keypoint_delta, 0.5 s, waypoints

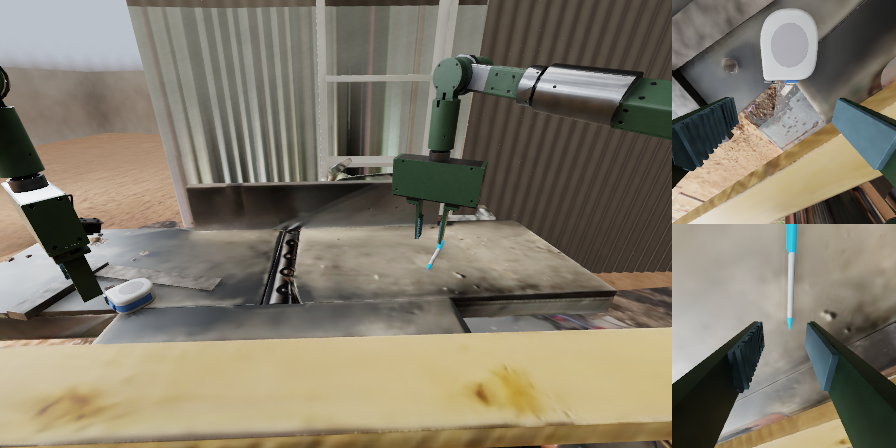R 186 266 523, 2 100 4, 86 0 -51, 38. L -401 266 374, 3 100 3, 79 -1 -61, 86. Base. Camera 347, 0 42 91, 100 1 0

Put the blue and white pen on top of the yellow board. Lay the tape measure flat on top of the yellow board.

R500500500504500498496500502 L500500500500500500500500500 B519484499
